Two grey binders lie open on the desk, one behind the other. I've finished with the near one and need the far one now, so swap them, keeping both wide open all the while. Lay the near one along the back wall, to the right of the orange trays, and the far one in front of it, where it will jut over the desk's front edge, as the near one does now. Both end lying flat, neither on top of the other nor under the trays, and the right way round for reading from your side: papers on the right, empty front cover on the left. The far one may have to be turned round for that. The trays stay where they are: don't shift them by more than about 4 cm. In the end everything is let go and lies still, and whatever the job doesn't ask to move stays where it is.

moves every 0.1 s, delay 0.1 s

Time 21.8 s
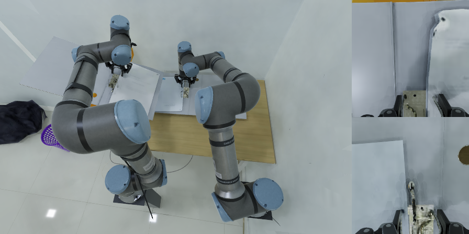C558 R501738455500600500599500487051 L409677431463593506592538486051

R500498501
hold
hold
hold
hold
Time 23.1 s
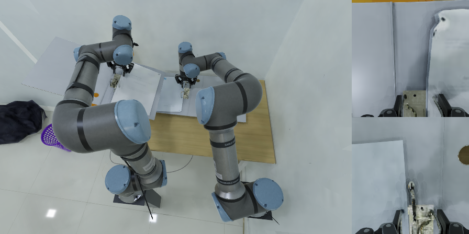C558 R502738451500600500598500480051 L412678432463593506592537486051

R506502479500509500490 L514505506
R506502478500509500490 L514505506
R506502478500510500490 L515505506
R507501477499510500490 L516505506
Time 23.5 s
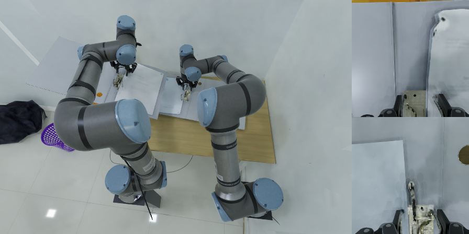C558 R504738446500600500596500473051 L415679434463593506592538486051

R507501476499511500490 L517505506
R508501475499511500490 L517505507
R508502475500511500490 L518505507
R506502480500509500490 L514505506
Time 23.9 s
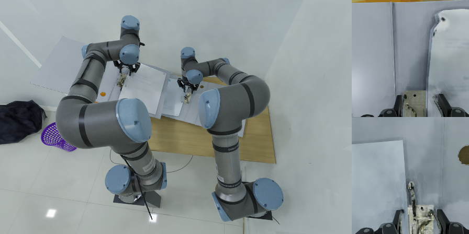C558 R506738441500600500593500464051 L419681435463593506592538486051

R506502480500509500490 L514505505
R507502480500510500490 L514505505
R508502478500511500490 L514505505
R508502477499512500490 L515505506
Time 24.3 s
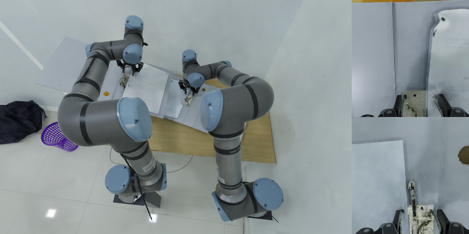C558 R507738436500600500590500457051 L423682436463593506592538486051

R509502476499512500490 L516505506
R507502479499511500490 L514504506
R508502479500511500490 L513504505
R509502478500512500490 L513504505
